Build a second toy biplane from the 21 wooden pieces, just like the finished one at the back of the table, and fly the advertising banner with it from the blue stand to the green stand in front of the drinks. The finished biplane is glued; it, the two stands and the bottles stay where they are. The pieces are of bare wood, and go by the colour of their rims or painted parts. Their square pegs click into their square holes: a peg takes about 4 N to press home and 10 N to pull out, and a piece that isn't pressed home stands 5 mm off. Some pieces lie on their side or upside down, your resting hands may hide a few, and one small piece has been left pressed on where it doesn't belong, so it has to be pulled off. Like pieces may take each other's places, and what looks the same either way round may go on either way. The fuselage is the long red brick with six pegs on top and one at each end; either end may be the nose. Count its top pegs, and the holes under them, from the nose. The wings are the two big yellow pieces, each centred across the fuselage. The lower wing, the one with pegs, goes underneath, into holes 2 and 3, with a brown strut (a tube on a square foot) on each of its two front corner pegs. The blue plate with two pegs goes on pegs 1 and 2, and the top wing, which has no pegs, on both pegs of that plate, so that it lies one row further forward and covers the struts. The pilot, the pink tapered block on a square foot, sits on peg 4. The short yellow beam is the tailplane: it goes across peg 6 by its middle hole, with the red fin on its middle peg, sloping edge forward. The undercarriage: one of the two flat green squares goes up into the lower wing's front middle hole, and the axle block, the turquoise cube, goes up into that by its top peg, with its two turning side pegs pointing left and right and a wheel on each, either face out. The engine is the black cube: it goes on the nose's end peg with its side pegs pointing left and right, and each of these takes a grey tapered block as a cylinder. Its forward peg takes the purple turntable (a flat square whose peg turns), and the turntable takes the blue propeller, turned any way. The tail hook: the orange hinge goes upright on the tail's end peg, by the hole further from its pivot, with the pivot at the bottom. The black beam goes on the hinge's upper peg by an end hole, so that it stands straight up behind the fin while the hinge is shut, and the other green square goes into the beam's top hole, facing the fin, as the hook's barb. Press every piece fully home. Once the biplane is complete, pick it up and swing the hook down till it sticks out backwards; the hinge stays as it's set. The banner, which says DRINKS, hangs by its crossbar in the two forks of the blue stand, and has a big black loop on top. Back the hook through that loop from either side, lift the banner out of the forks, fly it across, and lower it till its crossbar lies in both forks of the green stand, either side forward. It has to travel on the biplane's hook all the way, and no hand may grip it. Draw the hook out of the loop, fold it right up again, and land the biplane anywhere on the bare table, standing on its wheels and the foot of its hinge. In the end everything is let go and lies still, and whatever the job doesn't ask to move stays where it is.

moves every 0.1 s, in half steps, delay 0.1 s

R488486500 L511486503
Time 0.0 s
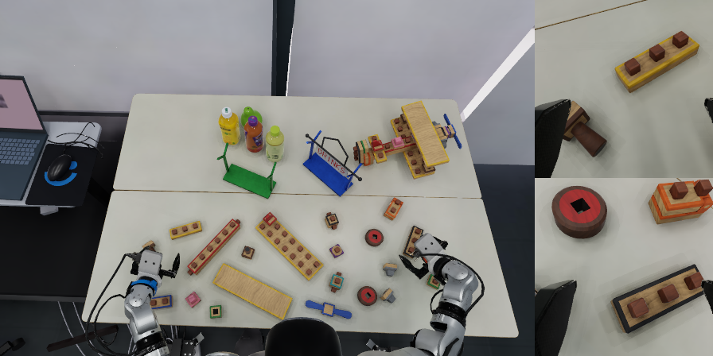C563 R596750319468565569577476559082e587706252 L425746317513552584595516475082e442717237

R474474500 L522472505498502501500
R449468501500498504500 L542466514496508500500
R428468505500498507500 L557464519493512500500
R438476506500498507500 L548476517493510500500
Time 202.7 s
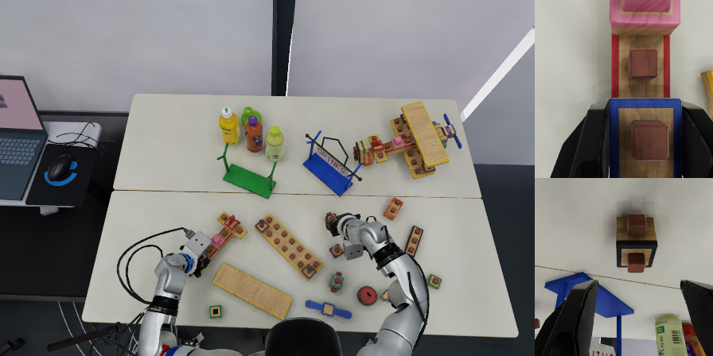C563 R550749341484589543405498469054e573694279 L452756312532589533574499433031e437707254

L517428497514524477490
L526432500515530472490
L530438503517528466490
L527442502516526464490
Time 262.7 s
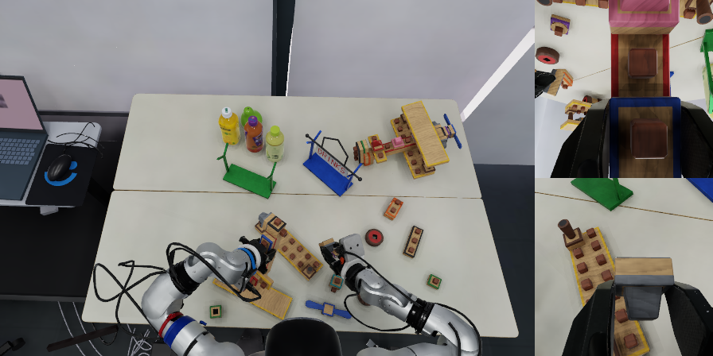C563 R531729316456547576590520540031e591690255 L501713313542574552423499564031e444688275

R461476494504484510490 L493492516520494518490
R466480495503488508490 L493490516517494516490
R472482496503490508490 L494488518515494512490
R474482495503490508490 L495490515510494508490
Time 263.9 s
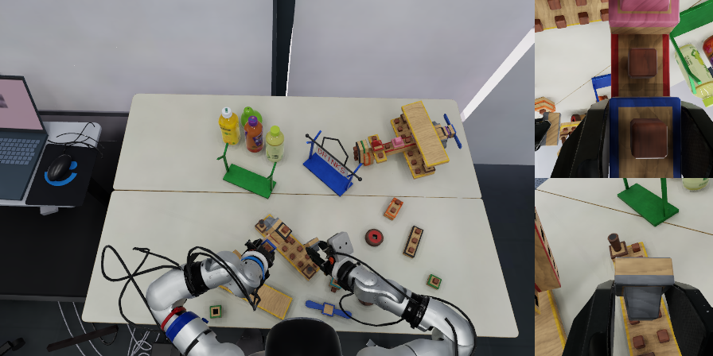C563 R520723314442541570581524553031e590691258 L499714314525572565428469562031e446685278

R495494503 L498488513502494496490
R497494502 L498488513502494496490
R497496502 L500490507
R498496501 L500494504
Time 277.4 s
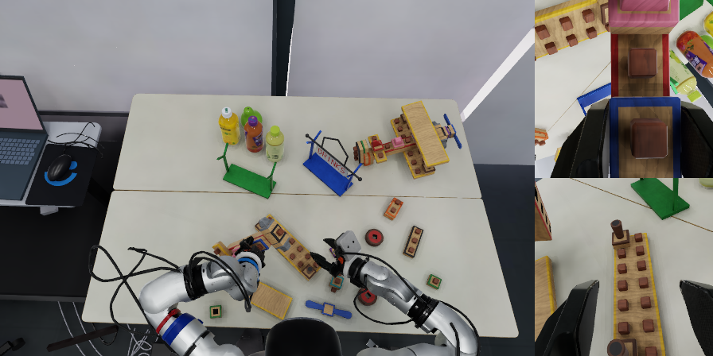C563 R526727313434542562574520564053e591692254 L492715316514568572438449560031e445679276

R556560510489514474500
R559560508489514471500
R551552506489514474500
R544546503490512476500
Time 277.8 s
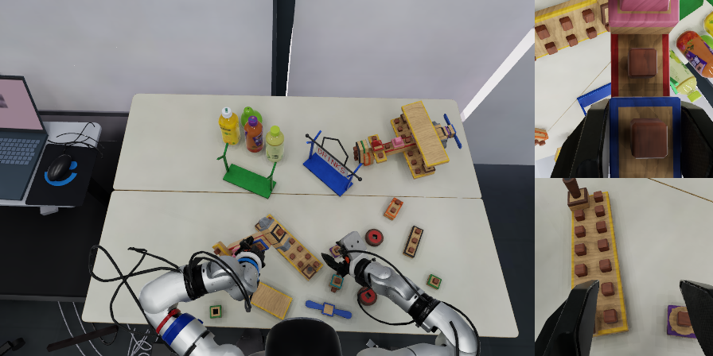C563 R536739315447556563581512557053e591692254 L492715316514568572438449560031e445679276

R537540503491510477500
R536538501491510477500
R530530503492508484500
R524526501493508485500
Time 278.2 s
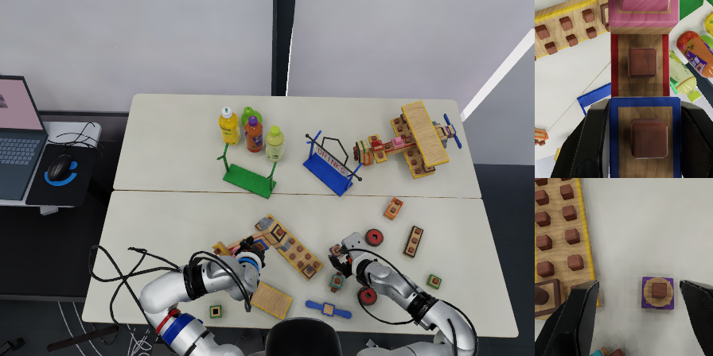C563 R542746315458566562585505552053e591692255 L492715316514568572438449560031e445679276

R518522503494506487500
R513520502495504489500
R513518502496504490500
R513516502496504490500
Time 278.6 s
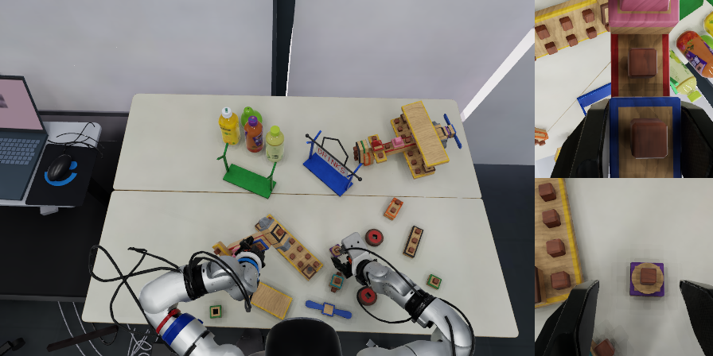C563 R544750315464571561587501550053e590693257 L492715316514568572438449560031e445679276

R511516503496504490500
R511514503496504490500
R508510502499504494500
R508504502
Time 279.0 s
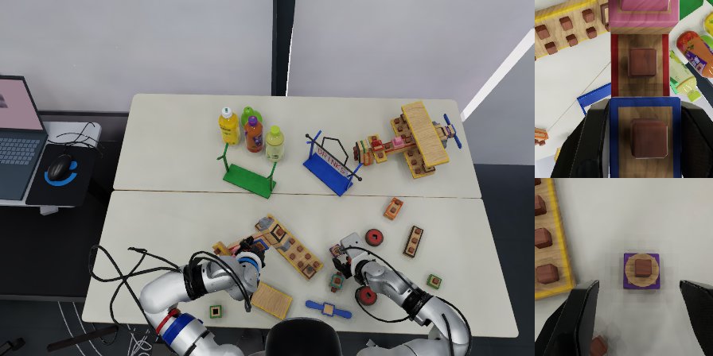C563 R546753315469574560588498548053e590694258 L492715316514568572438449560031e445679276

R504500502
hold
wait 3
R500512507
R498526513
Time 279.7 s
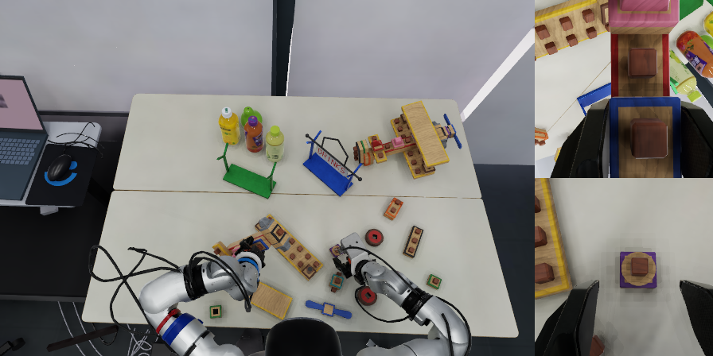C563 R546754315470574560588497547053e589695258 L492715316514568572438449560031e445679276

R497524511
R497522511
R497520511
R496522512
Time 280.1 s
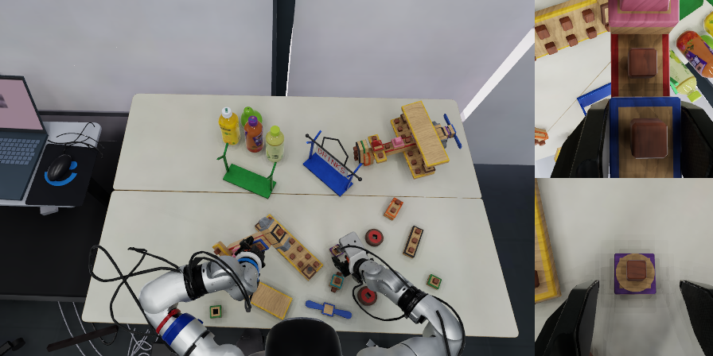C563 R547757317471574561589497546053e588697259 L492715316514568572438449560031e445679276

R499512510
R498510508
R496510509
R494512509
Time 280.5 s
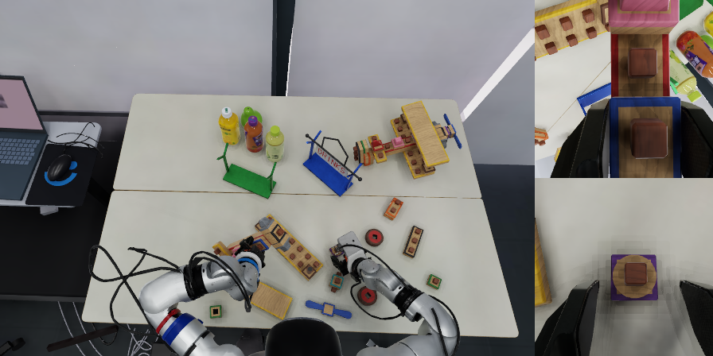C563 R546761318471574560589497546053e587700260 L492715316514568572438449560031e445679276

R495512510500500500500
R496512509
R495508508
R498502504502500499463
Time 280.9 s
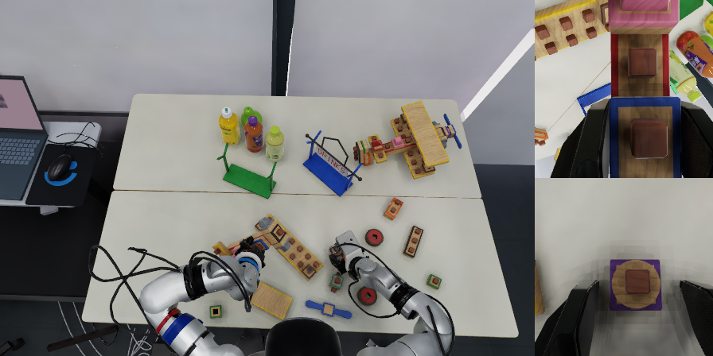C563 R546764319472575560589497546053e585702261 L492715316514568572438449560031e445679276

R497498502502498499463
R494496501500498500476
R494498501500498500487
R494498501500498500487
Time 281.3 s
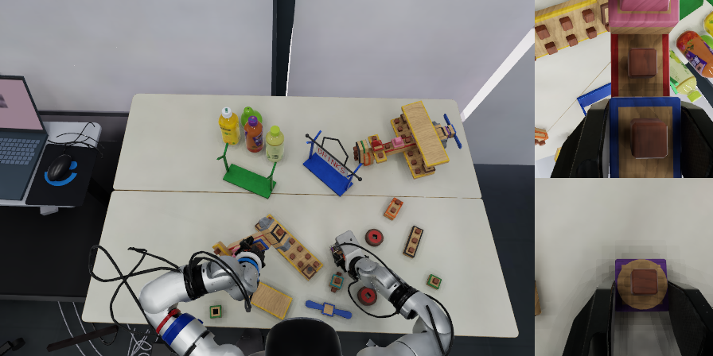C563 R546764320472575560589496546031e585702262 L492715316514568572438449560031e445679276

R494498499501498502487
hold
hold
hold
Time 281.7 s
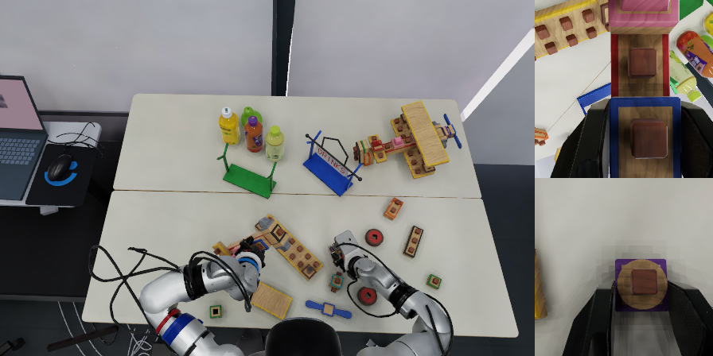C563 R545763320471574560588497547031e585702262 L492715316514568572438449560031e445679276

hold
R503482498 L499502498499502503490
R502464496502500499490 L499502498500502504490
R490438495504498510490 L510502489501504509490
R472422496505494520490 L519502481501504513490
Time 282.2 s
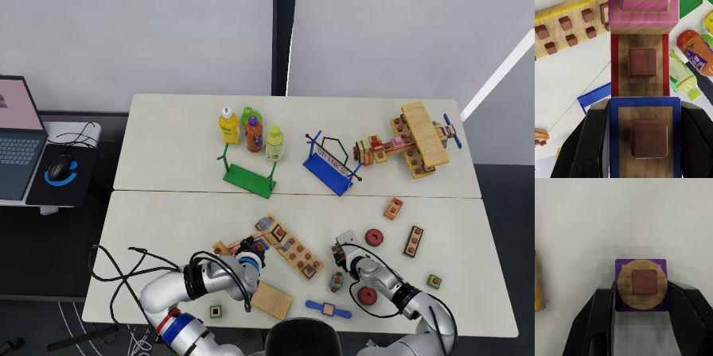C563 R546760319472574561588495547031e586700261 L493714316514568572440448560031e446679276

R476442499504496518490 L516504481499502510490
R466442498503492524490 L510508482497502511490
R457436496503490528490 L511508484497502511490e521474511
R461436498505492527490 L516506483499504510490e521468511
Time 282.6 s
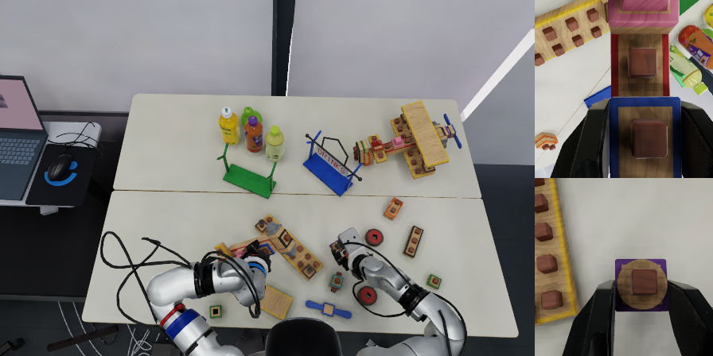C563 R543751319464570562587501549031e588696259 L495714314511568573444444561031e448678279

R454434498506492532490 L508512486497500511490
R451430497507490534490 L504520483493502511490
R460438496506492529490 L503514489496502509490
R458438493506492532490 L497510495500502512490
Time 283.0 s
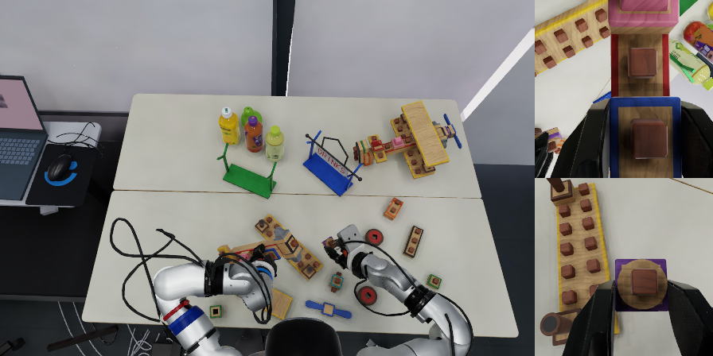C563 R534738318448560561582515555031e590693258 L498715311509568572449441563031e453673281

R454434491505492535490 L496512498500502512490e514476500
R461442494506492529490 L496510500499502510490e512470497
R458440493507492531490 L489516502499502510490
R454436491508492535490 L482524504497502511490
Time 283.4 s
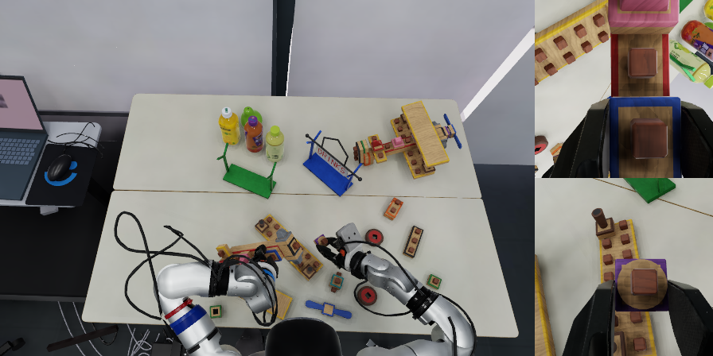C563 R527728316436548560576526560031e590692257 L498716311507568573454437563031e455670281

R464448494506494529490 L486518504499502510490
R459448495507492531490e496524500 L480518510499504510490
R453446492508490535490e492534503 L472522515500504512490e489500493
R441442492510488543490 L456528525501504513490e478506488
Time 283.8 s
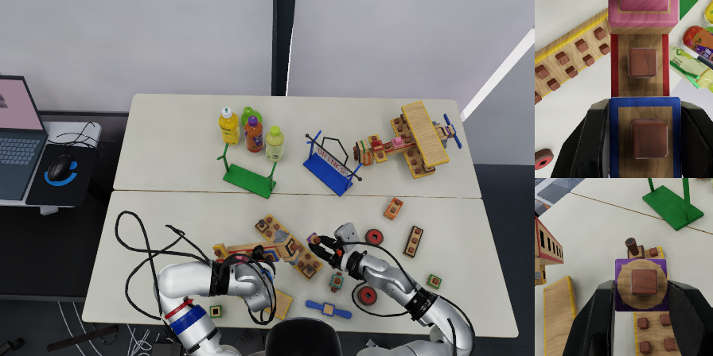C563 R520719315427534559568536564031e590694257 L496719312504569572459435564031e454671281

R442444494512490542490 L450530529502504515490
R441462499513490539490 L446530531501504513490
R449480501510494531490 L454526528500504512490
R455494504509494525490 L460520527502504511490
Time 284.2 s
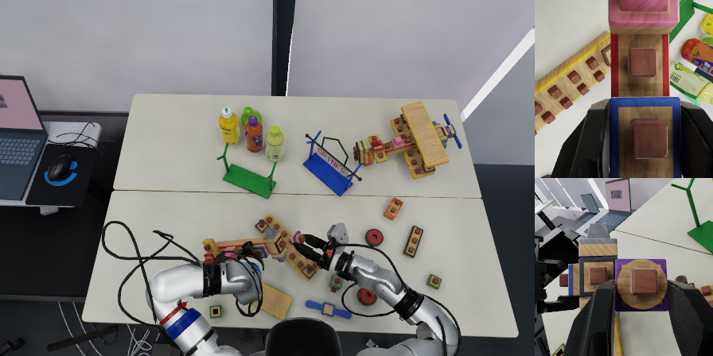C563 R510710313418513555554547570031e587701259 L489723315502569572464433565031e450672279

R473500502505496516490 L475510520504502507490
R477506505503498508490 L481506514
R480508505 L487506510
R479508504 L488506507
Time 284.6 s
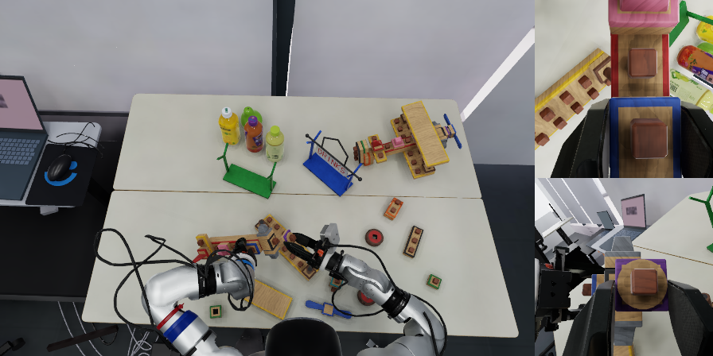C563 R503709314416502554547550573031e582707261 L484726318500568573467431565031e448674277

R482506504501500502490 L490504506
R483506503 L490504504
R480504503 L490506504
R483504503502500503490 L490506504
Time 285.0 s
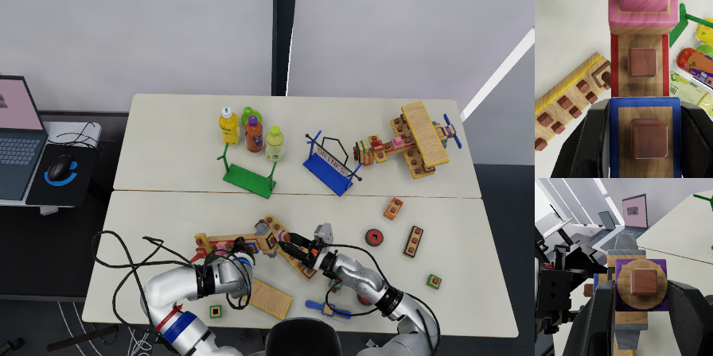C563 R501711315416501553547550573031e580709262 L483727319500568573467431565031e447675277

R485502502 L491504505
R491500501 L495502503
R494500499 L497502502
R496496498 L496502500
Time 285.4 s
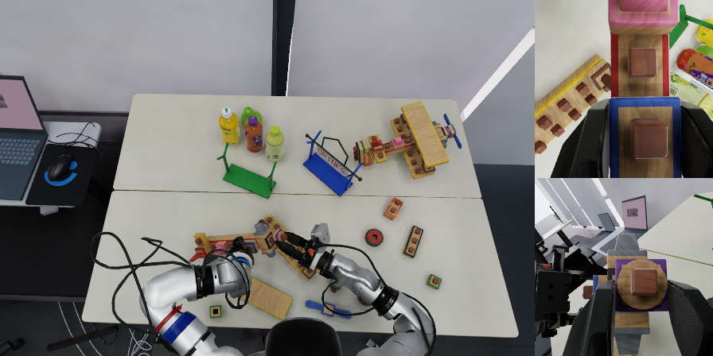C563 R499712315416500554547550573031e579710263 L483727320500568573467431565031e447675277

R496496498 L496502500
R496496498
R496496498
R496496498
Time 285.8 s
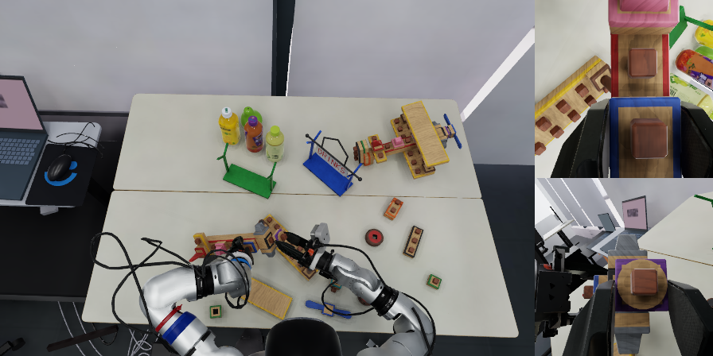C563 R499712315416500554547550573031e578710263 L482728320500568573467431564031e447675276

hold
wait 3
R498502497
R496504490501502502490
R497504492
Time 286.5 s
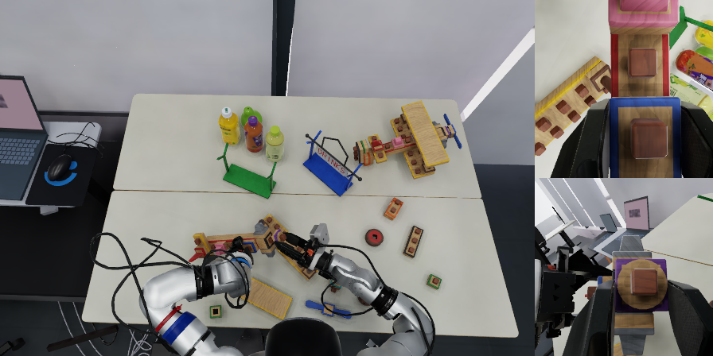C563 R498711315415500553546550573031e578711263 L482728320500568573467431564031e447675276

R497506495
R497504499
R497506499
R500506500
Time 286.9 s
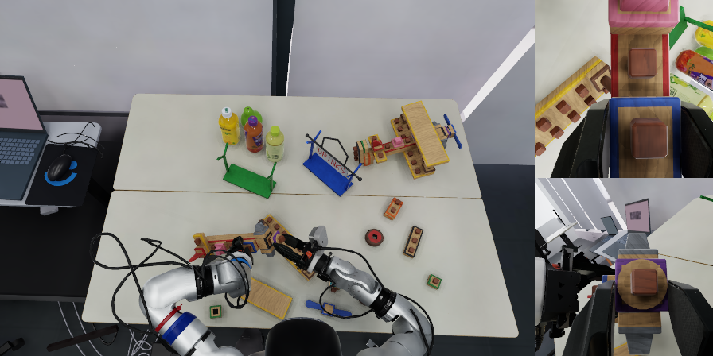C563 R497711314416498554546550573031e578712262 L482728320500568573467431564031e447675276

R501506502
R501506502
R501506502
R501504502
hold
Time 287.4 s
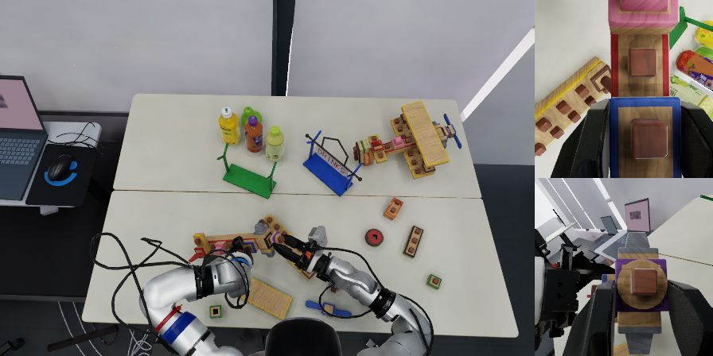C563 R497712314416498554546550573031e578712262 L482728320500568573467431564031e447675276

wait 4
R499500498
hold
R499500498
R497500499
R496500498
R497500499
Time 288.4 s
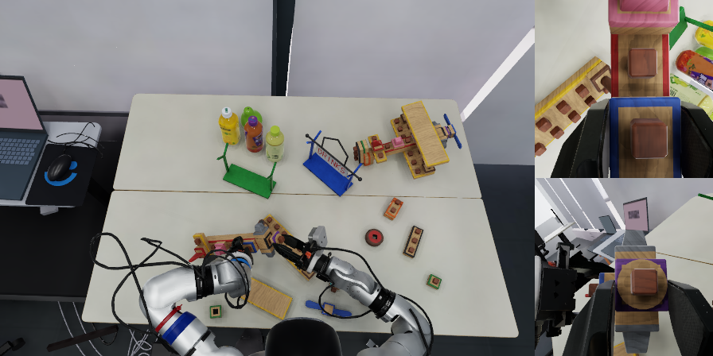C563 R497712314416499554547550573031e578712262 L482728320500568573467431564031e447675276

R498502501
R498502501
R497502502
R497502502
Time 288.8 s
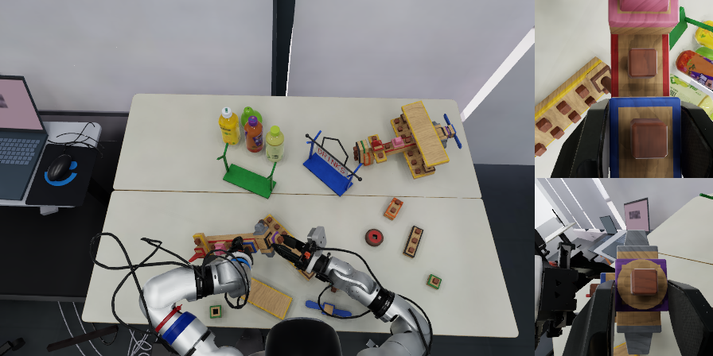C563 R497712314416498554546550573031e577712262 L482728320500568573468431564031e447675276

R496504500
hold
hold
hold
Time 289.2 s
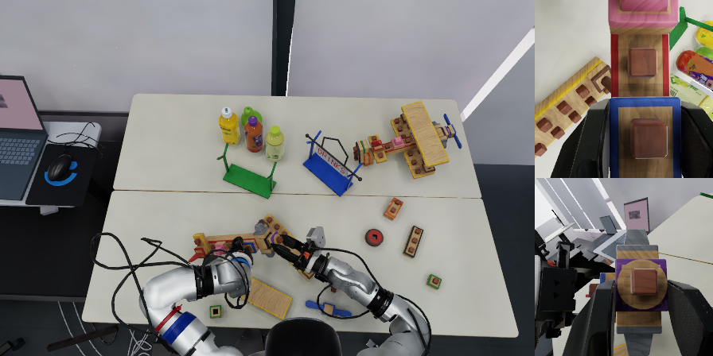C563 R496712314416498554546550573031e577713262 L482728320500568573468431564031e447675276

hold
R496504500 L501498502
R493508500499500498490 L504496502500502500490
R491510496 L509494504501504497490
R490514495498498497490 L512490504502504496490
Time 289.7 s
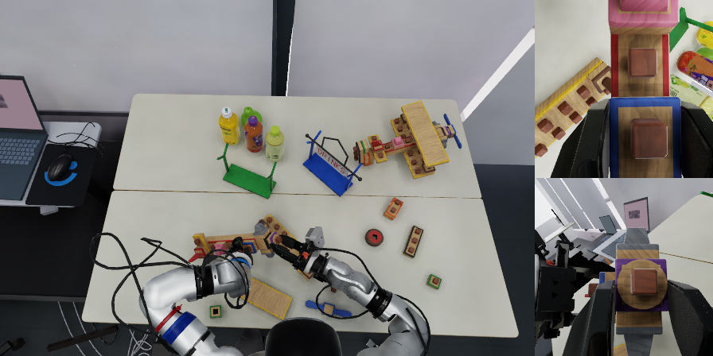C563 R496713314416499554547550573031e576713263 L482728319499569573468431565031e447675276

R490512495 L516486507506504494490
R490514495496496498490 L516486507507504496490
R490512495 L516486507507504496490
R491512494 L514488508507502496490
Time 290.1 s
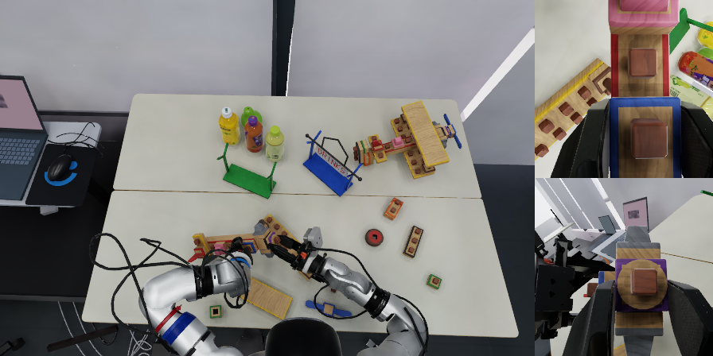C563 R495714314416499555547550573031e576713263 L482728319500569572468431565031e446675276

R493510493 L513488506505502497490
R496512493 L513488506505502497490
R495512491495496496490 L513488506504502495490
R495512491495496496490 L511488507505502497490
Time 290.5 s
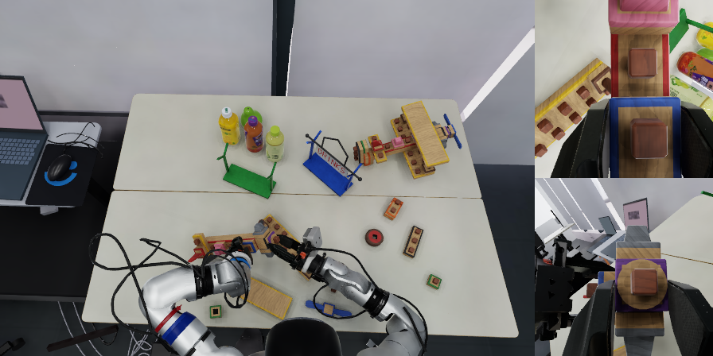C563 R494714314416498555547550573031e575714263 L482728320499569572467431565031e446675276

R496512493 L510490505505502497490
R495512491 L510492505505502497490
R495512491 L510492505505502497490
R496512490 L509492504
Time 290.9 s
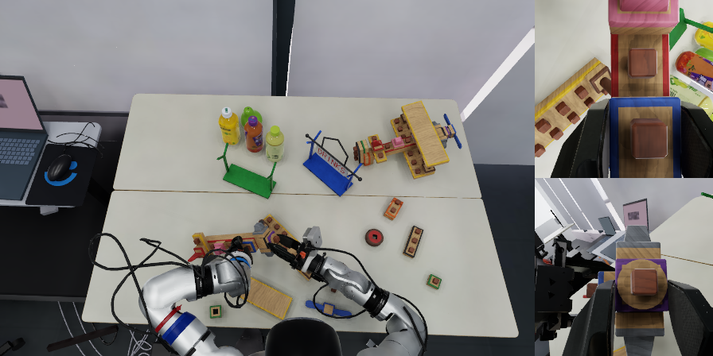C563 R494713315416498555547549573031e575713263 L482727320499568573467431564031e446675276

R496514490495498496490 L509492504
R496514490495496496490 L511492503
R495514491496496498490 L509494504
R495514491496496498490 L509494504
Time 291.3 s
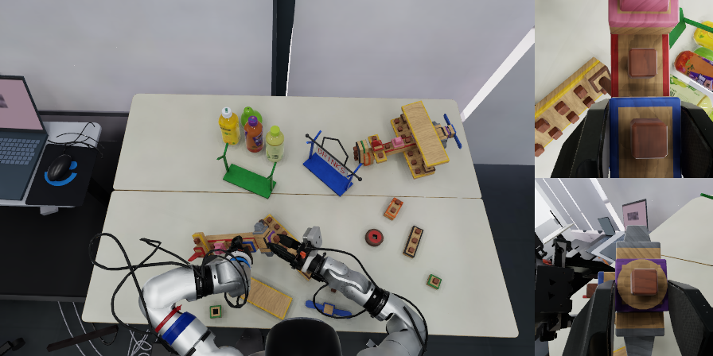C563 R494713315417498555547549573031e575713263 L482727320499568573467431564031e446675276

R497512495 L506498501501502497490
R496510498 L500500500500500500490
R497510499 L498502501
R499508498497498499490 L499504498
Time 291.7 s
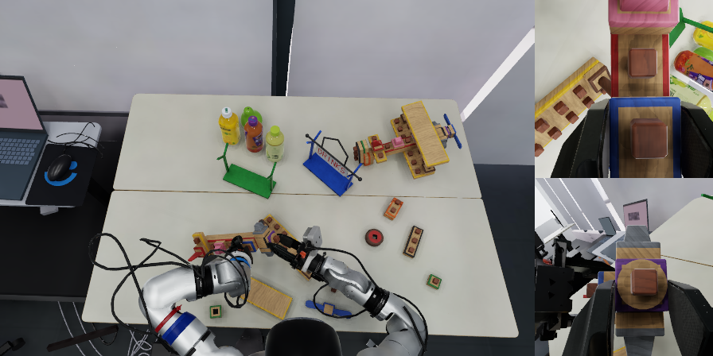C563 R494713315416498555547549574031e575713264 L482727320499568573467430564031e446675276

R502506499 L499504498498500501490
R503504498 L501504497
R502506496 L501504497
R505504497
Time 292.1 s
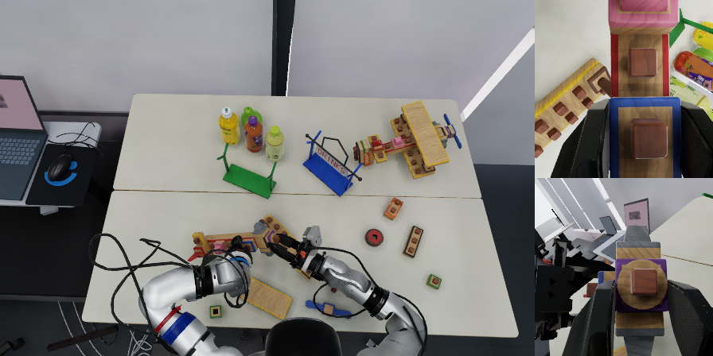C563 R494713315416498554546549574031e575713264 L482727320499568574467430564031e446675276

R505502497
R505502497
R505502497
R505500497 L496502498
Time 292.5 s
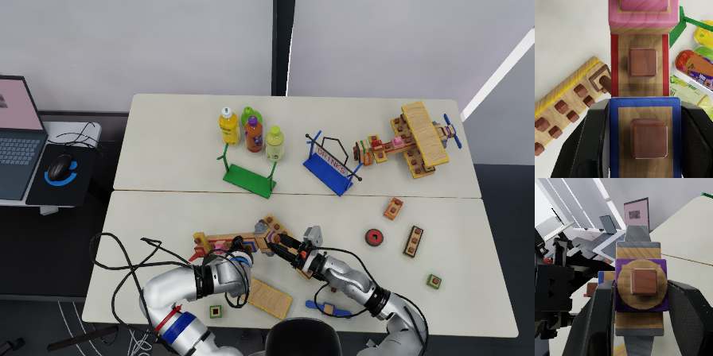C563 R495713315416498554547549574031e576713264 L482727320500568573467431564031e447675276

R506498499
R508498497 L497502499
R508498497 L497502499
R508496497 L496502498
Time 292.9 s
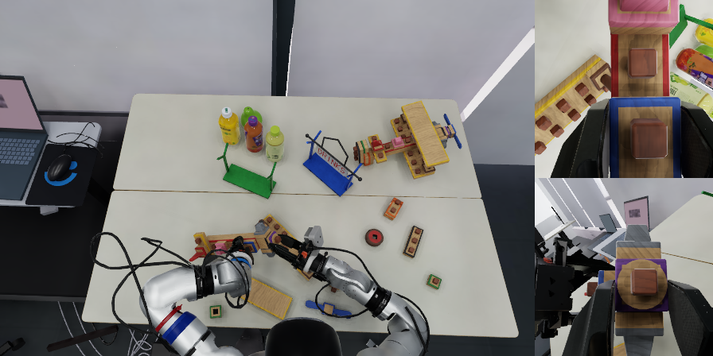C563 R495713314416499554547549574031e576713263 L483727320500568573468431564031e447675277

R506496499 L494502499
R507496500 L494502499
R509494499 L494502501
R507494500 L494502501
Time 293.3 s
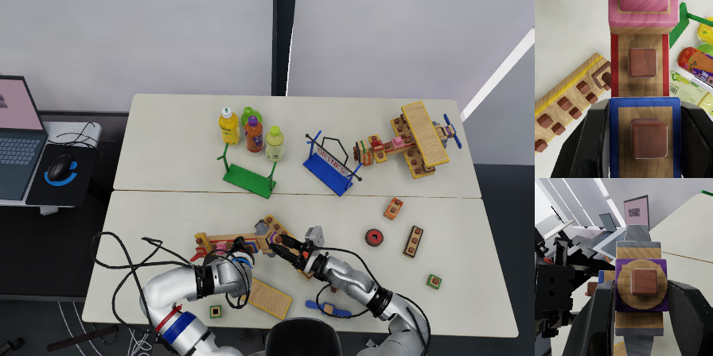C563 R496713314416500554547549574031e577712263 L483728320501568573468431565031e447675277

R507494500 L494500501
R500500500500500500490 L500500500500500500490
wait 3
R499500503 L497500502
R498500504499500503490 L492500503503498501490
R499500503 L493500504
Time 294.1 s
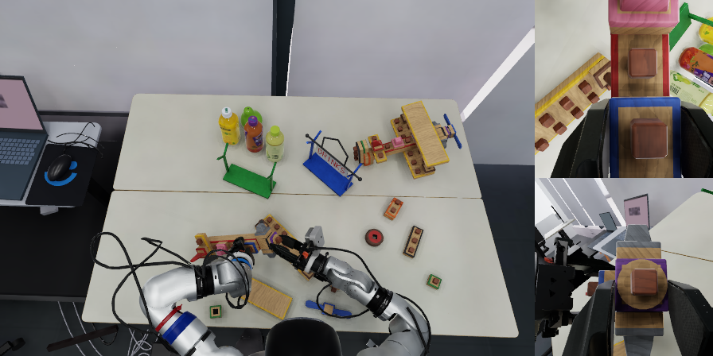C563 R495713314415500553546550573031e577712263 L483728319501569573467432565031e447675277

R504498502 L497500502
R507496503 L498498504
R508494502 L498498504
R508494502
